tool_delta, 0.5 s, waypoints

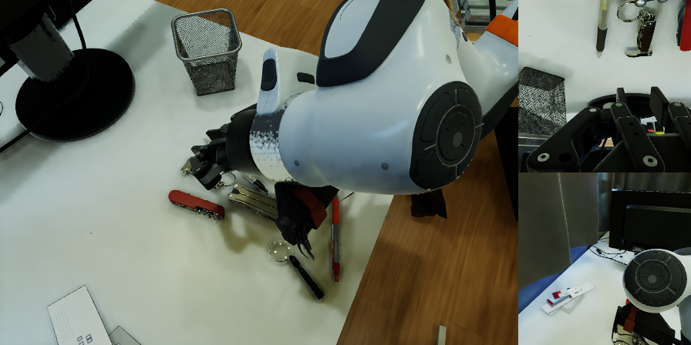R -71 456 277, -56 72 41, -60 -1 -80, 30. Camera 544, 0 89 46, 100 0 0

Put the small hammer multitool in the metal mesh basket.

R509512502497500495501
